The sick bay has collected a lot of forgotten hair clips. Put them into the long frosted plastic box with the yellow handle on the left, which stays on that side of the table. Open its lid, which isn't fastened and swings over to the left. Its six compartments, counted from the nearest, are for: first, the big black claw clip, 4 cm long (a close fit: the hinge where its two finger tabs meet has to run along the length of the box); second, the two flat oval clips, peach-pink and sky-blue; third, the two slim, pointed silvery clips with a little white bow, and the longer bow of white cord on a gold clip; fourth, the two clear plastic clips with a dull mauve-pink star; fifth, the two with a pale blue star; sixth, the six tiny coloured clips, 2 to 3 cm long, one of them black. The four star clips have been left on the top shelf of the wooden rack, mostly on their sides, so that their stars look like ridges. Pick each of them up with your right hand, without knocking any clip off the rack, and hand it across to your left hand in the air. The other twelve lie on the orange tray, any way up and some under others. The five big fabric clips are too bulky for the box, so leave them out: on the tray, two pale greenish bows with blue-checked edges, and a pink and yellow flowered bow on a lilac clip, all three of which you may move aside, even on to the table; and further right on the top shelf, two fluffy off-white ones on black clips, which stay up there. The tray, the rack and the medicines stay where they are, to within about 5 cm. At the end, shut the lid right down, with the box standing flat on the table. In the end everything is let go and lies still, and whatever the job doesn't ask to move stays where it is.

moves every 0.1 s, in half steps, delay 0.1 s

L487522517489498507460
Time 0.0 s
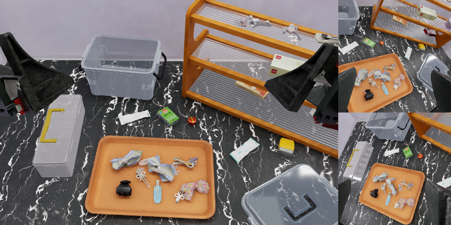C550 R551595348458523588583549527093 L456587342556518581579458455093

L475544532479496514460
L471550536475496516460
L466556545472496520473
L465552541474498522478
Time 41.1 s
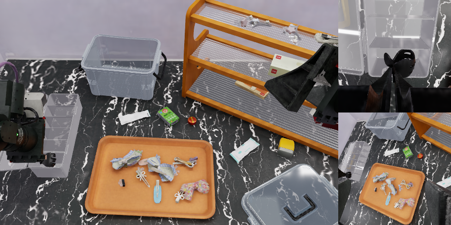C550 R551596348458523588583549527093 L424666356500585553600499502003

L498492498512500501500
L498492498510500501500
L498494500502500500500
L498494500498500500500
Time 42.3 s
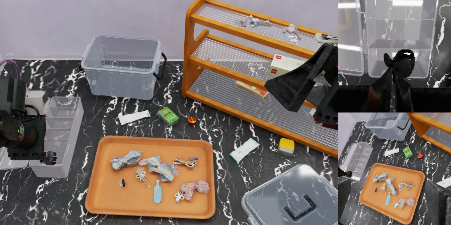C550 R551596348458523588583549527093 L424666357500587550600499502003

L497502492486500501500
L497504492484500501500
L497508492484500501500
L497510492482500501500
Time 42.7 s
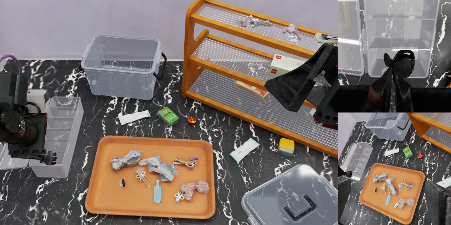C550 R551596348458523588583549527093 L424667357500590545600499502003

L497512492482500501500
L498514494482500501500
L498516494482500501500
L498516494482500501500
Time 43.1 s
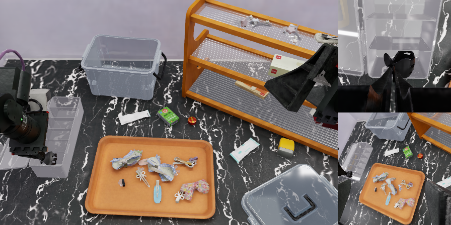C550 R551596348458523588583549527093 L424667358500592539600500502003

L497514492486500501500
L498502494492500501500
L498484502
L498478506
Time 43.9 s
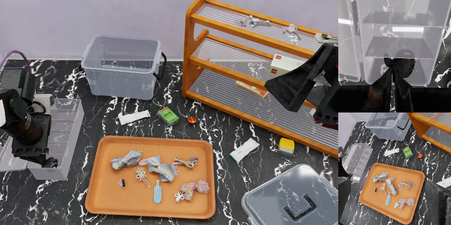C550 R551596348458523588583549527093 L424671356500595530600500502003

L498490504
L498492504
L498496504
hold
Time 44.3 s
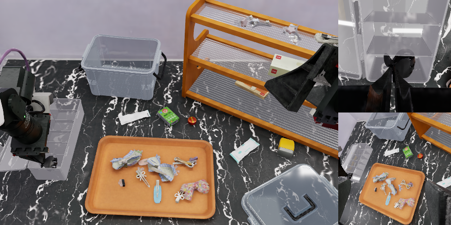C550 R551596348458523588583549527093 L424669356500595532600500501003

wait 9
L500508502498502500500
L498514500494502500500
L498520496490504501500
L498526496488504499500
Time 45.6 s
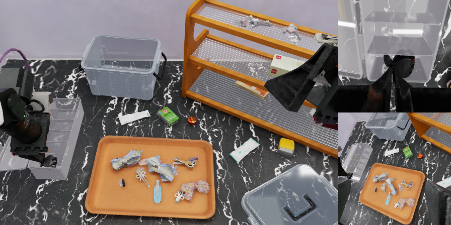C550 R551596348458523588583549527093 L423670357500595532600500501003

L498530494486504499500
L497530492484506499500
L499522492486504499500
L501514492490504499500
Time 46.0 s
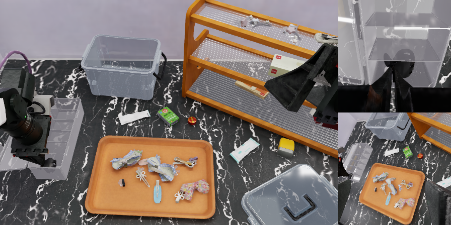C550 R551596348458523588583549527093 L422673357499596528600501499003

L503510490492502499514
L505508490492502499512
L505508490492502499510
L505508490492502499500
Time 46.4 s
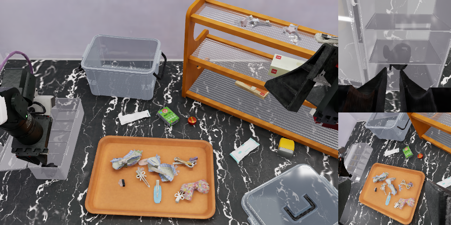C550 R551596348458523588583549527093 L422673357499596528600501499014

L505508488492502499500
L505508488492500499500
L505506490494500498500
L504502494
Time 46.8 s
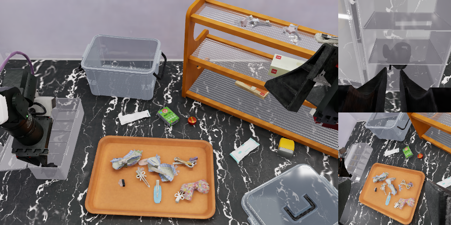C550 R551596348458523588583549527093 L422674356499597525600501499014

L504490500
L504480502
L502462506
L502448506
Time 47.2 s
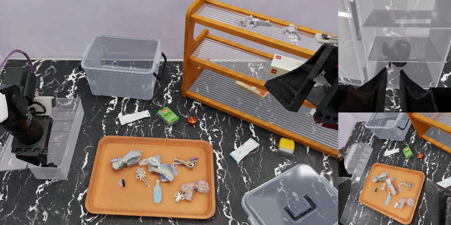C550 R551596348458523588583549527093 L422672357500597524600501499014

L502422500
L503402490
L532420477496496498515
L562446469494492498515
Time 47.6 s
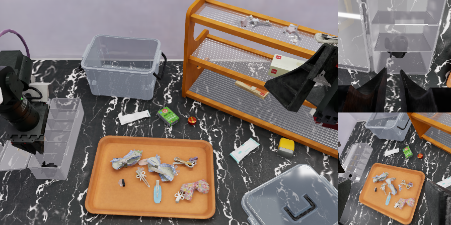C550 R551596348458523588583549527093 L422660359500597525600501499018

L567474464494490498512
L578496468492486499500
L572502476496480500500
L573506482496476502500
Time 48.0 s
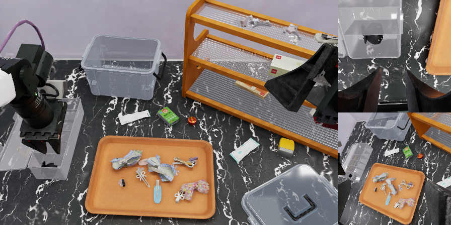C550 R551596348458523588583549527093 L435658354503598520600498498029

L577512486496474504500
L581518485494474504500
L575522490496472504500
L574526492496472504500
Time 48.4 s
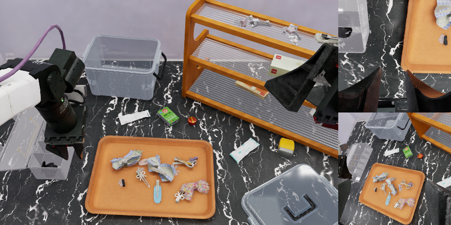C550 R551596348458523588583549527093 L449661351502599516600497504029

L572528492498472504500
L568528497498474504500
L546520502500478506500
L539518507504480504500
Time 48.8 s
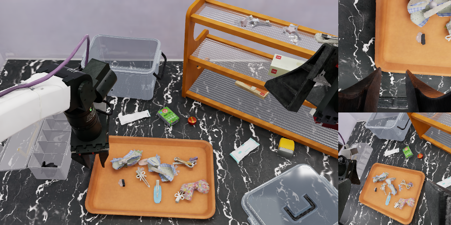C550 R551596348458523588583549527093 L460665349501599512600498510029

L531514510504482506500
L531516508506484504500
L529516508504486506500
L525514506504488504500
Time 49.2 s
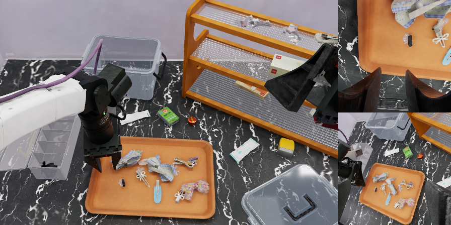C550 R551596348458523588583549527093 L466667348500600510599499515029

L519512509506488504500
L515510511506488504500
L515508509506490504500
L515510509506490505500
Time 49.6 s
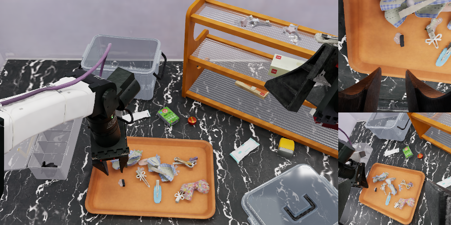C550 R551596348458523588583549527093 L469669347499600509598499518029

L513510509506492505500
L509506511506492505500
L503504512506492504500
L499502514508494503500
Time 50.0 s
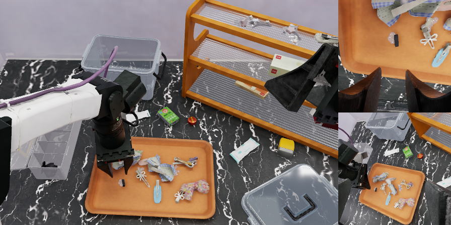C550 R551596348458523588583549527093 L471670347499600508598499519029

L497502510508494503500
L497502510506494505500
L495502510506494505500
L495502508506496504500
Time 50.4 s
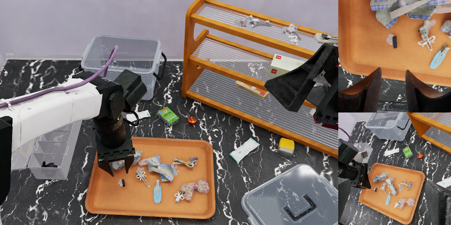C550 R551596348458523588583549527093 L471670348498600510598500520029

L496502506504498504500
hold
hold
hold
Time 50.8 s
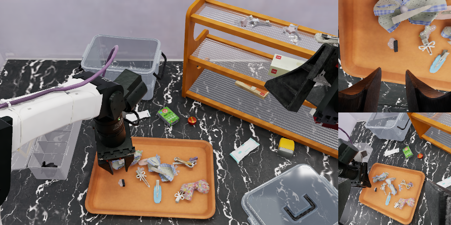C550 R551596348458523588583549527093 L471670349497599512598500521029

hold
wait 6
L498524498500498500500
L496544498
L496546498
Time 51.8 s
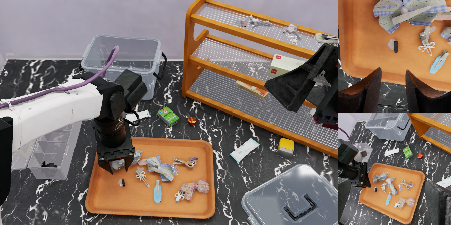C550 R551596348458523588583549527093 L471672349497599512598501521029

L498548500500496500500
L500542506
L500534506
L498532506
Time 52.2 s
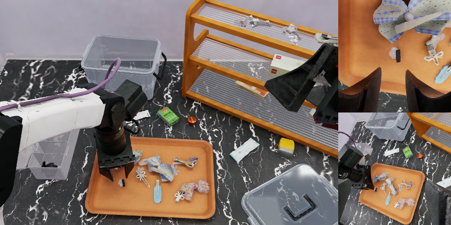C550 R551596348458523588583549527093 L470678348496599512598501522029

L500530506
L498528502
L498524500
L498518500
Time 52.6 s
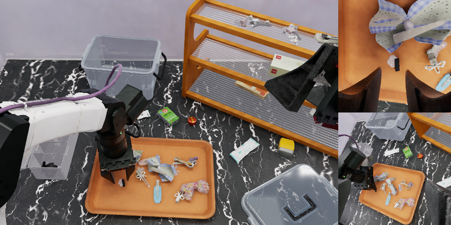C550 R551596348458523588583549527093 L471681348497599512598501522029

L498512502
L498514500
L496518498
L496524496
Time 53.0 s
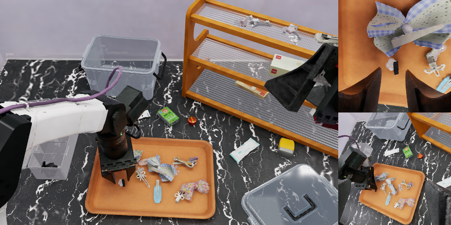C550 R551596348458523588583549527093 L471682349497599513598500522029

L496526498
L496520498
L496514500
L496508500498498500494
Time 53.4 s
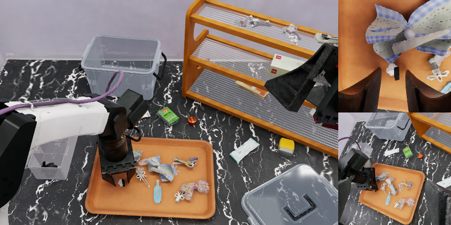C550 R551596348458523588583549527093 L471684349497599512598500522029

L496508498498498500494
L496508496498498500489
L498508496498498500489
L498506496498498500489
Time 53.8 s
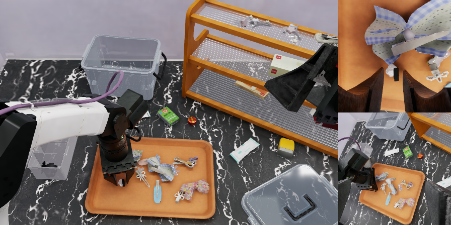C550 R551596348458523588583549527093 L471684349497599513597500522017

L496506496498500500491
L496506494498500502492
L496506494498500502495
L496506494498500502495
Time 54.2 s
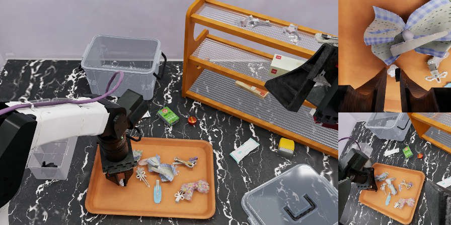C550 R551596348458523588583549527093 L471684349498599513597500523015

L496506494498500502504
L496506494
L496506494
L496506494
L496504494
L496506494
L496506496
L496506496
L496506494
L496504494
L496506494
L496506496
L496506494
L496490494
L496474494
L496440496
L494404498
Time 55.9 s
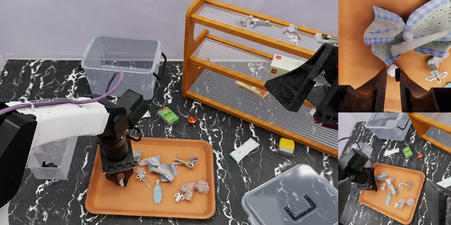C550 R551596348458523588583549527093 L471684349497599512597500523015

L480374528506504500500
L469354559518506497500
L441356585524510496500
L419366595526514500500
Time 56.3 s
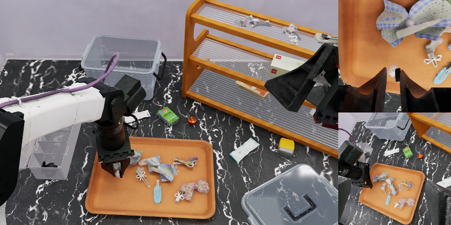C550 R551596348458523588583549527093 L469673352496599512597501523015

L417396593526518502500
L425418584524520504500
L434434578524522504500
L455444560520520502500
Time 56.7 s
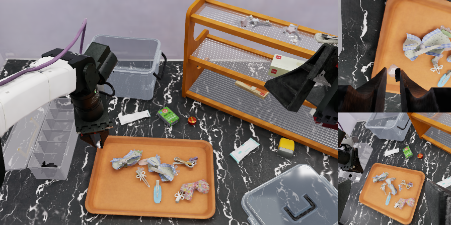C550 R551596348458523588583549527093 L456662366496598521598499519015

L455454566522518502500
L452462576524518502500
L445464593528518502500
L457466586526514500500
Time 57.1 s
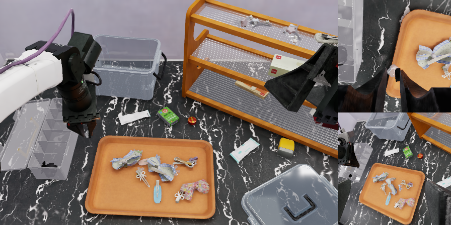C550 R551596348458523588583549527093 L448661372496597526599500514015

L459466588528516500500
L459464590528516498500
L452462602532518497500
L463460589528516498500
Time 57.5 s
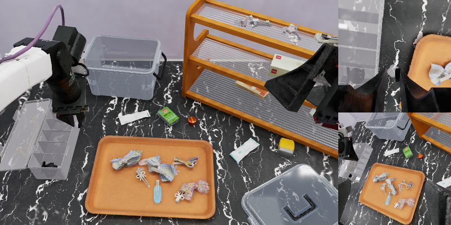C550 R551596348458523588583549527093 L440661381495595532599501511015

L461462589530516498500
L465462591530518498500
L460462598532520495500
L461462589530516496500
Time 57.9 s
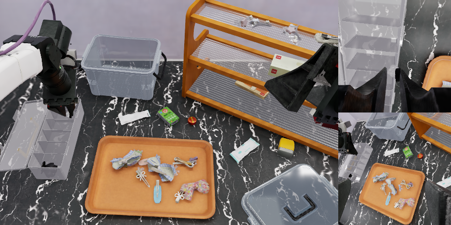C550 R551596348458523588583549527093 L433662390496592538600502507015

L468470581528516496500
L480474572526516496500
L488476569526516496500
L487474565526514496500
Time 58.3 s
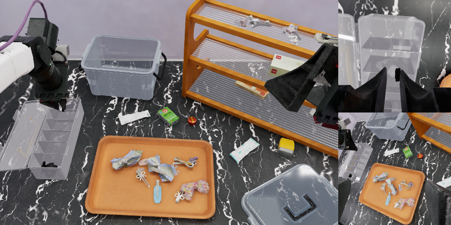C550 R551596348458523588583549527093 L428665396497591541600501503015

L487470561526510498500
L489466557524510498500
L492468551522510496500
L492472549520510496500
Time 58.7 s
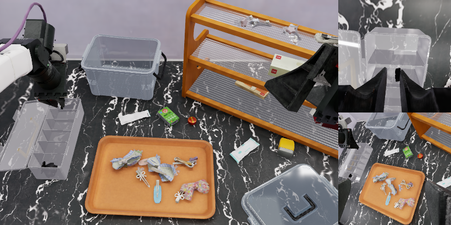C550 R551596348458523588583549527093 L426667399498589545600501502015

L492470549520508496500
L490468549520508496500
L494464545520508496500
L497460540520508496500
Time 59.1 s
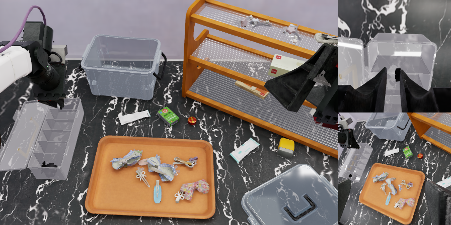C550 R551596348458523588583549527093 L424669401499589545600501501015

L499456538520508496500
L501458536518506497500
L501458534518506497500
L501458534516506497500
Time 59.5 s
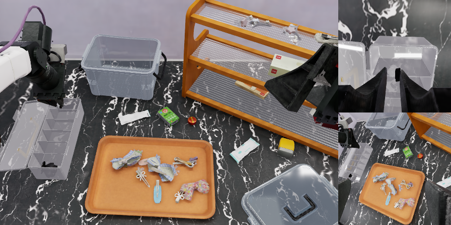C550 R551596348458523588583549527093 L424668402499589546600501500015

L501460532516506497500
L500466526514504499500
L501482514508502499500
L502492502
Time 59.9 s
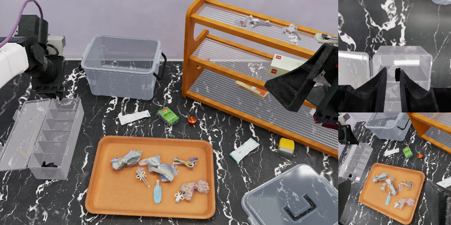C550 R551596348458523588583549527093 L424664406501585552600500498015

L502494498
L502494498
L502494498
L500494498
L502494498
L502494498
L500494498
L500496498
L500496498
L500496498
L502510496
L501526492
L501538492
L501550492
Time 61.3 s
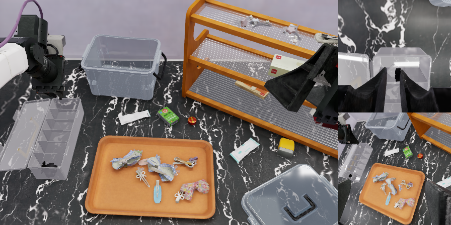C550 R551596348458523588583549527093 L424665406501585553600500498015

L502552498
L502552502
L500550504
L500550504
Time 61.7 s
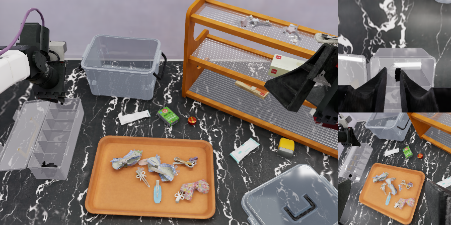C550 R551596348458523588583549527093 L424669406501584554600500498015

L500548502
L502546498
L501550492492500501514
L501550490490500501507
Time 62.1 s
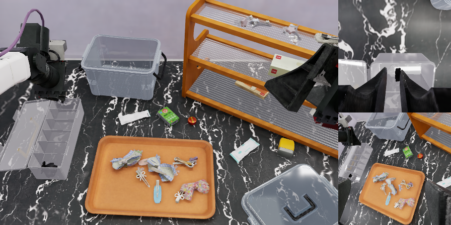C550 R551596348458523588583549527093 L424668407501583556600500498016

L501550488490500501505
L501550488490500501500
L501548488490500501500
L499538492492500501500
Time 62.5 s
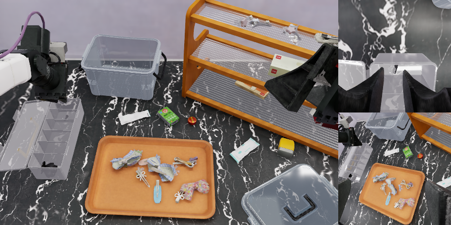C550 R551596348458523588583549527093 L424671407501583555600500498022

L500520496
hold
L500494500
L500486504
